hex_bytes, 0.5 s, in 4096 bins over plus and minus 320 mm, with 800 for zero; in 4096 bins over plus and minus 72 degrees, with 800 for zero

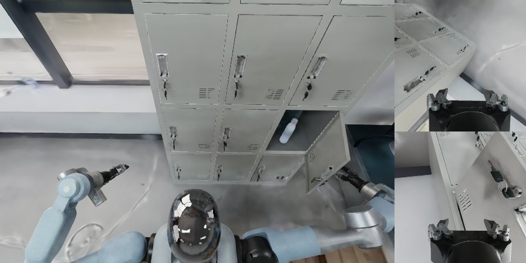R 726 1098 534, -33 44 84, -93 -29 -21, 80. L -342 961 436, 21 80 56, -81 47 -36, 78. Camera 1778, 0 83 56, 100 0 0

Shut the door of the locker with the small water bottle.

7D785A7E47AB8C571439A8008008008008008003E4
